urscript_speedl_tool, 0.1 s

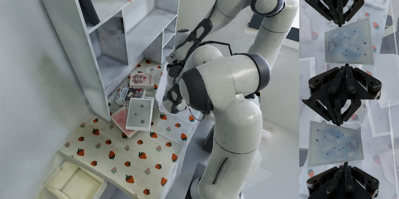R 179 927 828, -2 97 -24, -97 4 25, 0. L 170 928 681, 17 96 23, 96 -11 -25, 0. Camera 989, 0 80 60, 100 0 0

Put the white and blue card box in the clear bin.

speedl(in_tool([-0.018, 0.023, 0.024, 0.02, -0.09, 0.01]), a=5) # right
rq_move(255) # right
speedl(in_tool([-0.012, -0.027, 0.042, -0.01, -0.03, -0.01]), a=5) # left
rq_move(255) # left
